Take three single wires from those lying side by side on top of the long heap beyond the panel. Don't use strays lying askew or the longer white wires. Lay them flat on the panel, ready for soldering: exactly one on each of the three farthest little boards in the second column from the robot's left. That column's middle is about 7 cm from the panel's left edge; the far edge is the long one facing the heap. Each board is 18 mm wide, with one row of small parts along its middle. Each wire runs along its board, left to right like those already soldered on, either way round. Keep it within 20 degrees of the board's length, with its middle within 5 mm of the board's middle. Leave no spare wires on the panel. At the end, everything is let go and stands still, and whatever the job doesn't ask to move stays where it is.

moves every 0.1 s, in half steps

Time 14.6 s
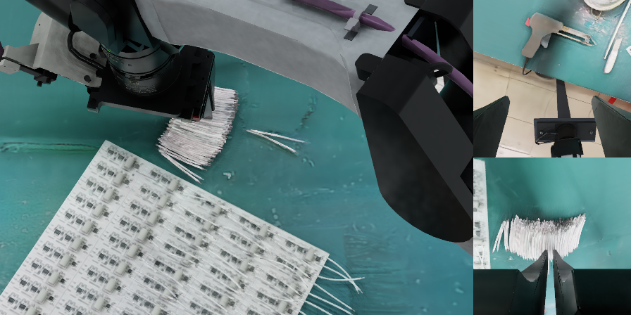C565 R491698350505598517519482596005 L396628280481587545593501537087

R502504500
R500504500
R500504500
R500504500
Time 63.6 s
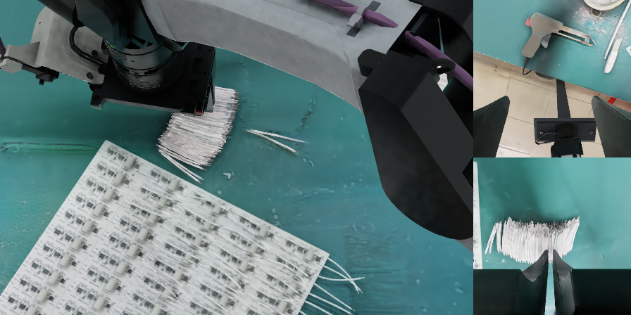C565 R491699352504598518516481597004 L396628280481587545593501537087

R502512499
R503512497
R503510497
R500510498
R502510499
R502508499
R500508498
R502508499
R500508498
R500508498
R500508498
R500508498
R500508498
R500506498
R500506498
R500506498
R500506498
R500506498
R500506498498500500496
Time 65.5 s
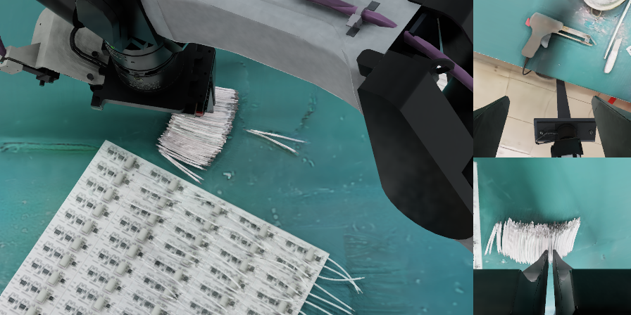C565 R491699352504598518516481597003 L396628280481587545593501537087

R500506498
R500506498
R500506498
R500506498
R498484501501500502500
R495464505504500507500
R490444506509500513500
R490424508510500517500
R492416500506500510500
R494408492501500502500
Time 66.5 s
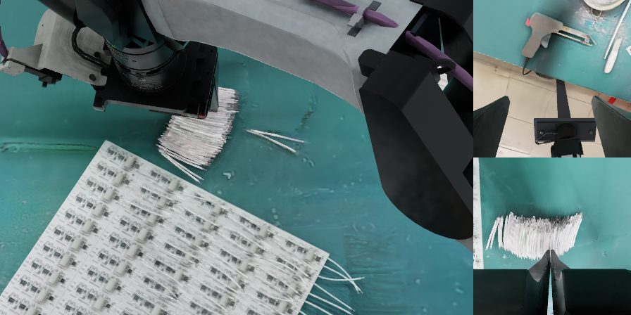C565 R493696351507598516516483597000 L396628280481587545593501537087

R487402493505500505500
R480418497506500508500
R487444495505502505500
R484458498506502508500
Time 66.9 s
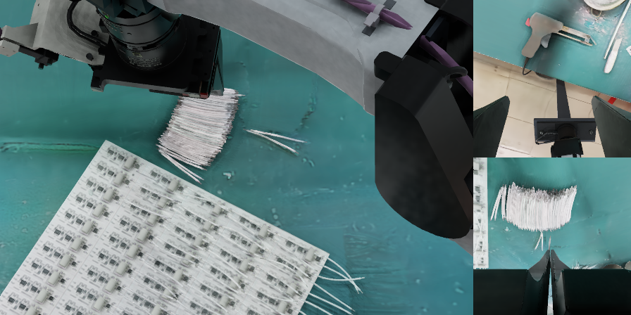C565 R493689350509599515516484597000 L396628280481587545593501537087

R482466498508500510500
R484464498508500510500
R486464497506500508500
R486464497506500508500
R486464499506500510500
